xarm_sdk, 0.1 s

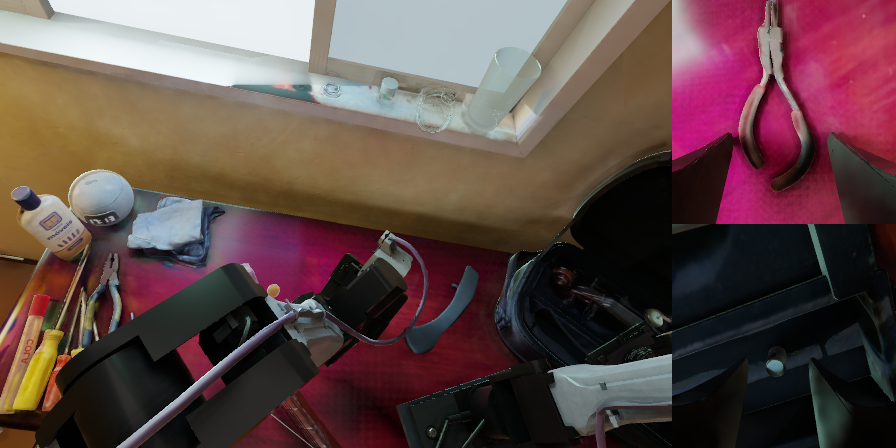R -8 -563 64, 14 -51 -85, -97 -25 0, 46. L 222 -187 19, 41 -54 -73, -80 -60 -1, 72. Camera 57 5 686, 43 -26 -87, -28 -95 15
right.set_servo_cartesian([-7.5, -563.4, 63.7, -179.9, -32.0, -75.3])
right.set_gripper_position(445)
left.set_servo_cartesian([221.5, -186.8, 18.7, -179.4, -42.9, -53.5])
left.set_gripper_position(706)

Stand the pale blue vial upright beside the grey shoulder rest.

right.set_servo_cartesian([-6.9, -561.0, 62.6, -179.8, -31.8, -75.3])
right.set_gripper_position(435)
left.set_servo_cartesian([221.3, -185.2, 18.7, -178.8, -42.3, -53.6])
left.set_gripper_position(701)
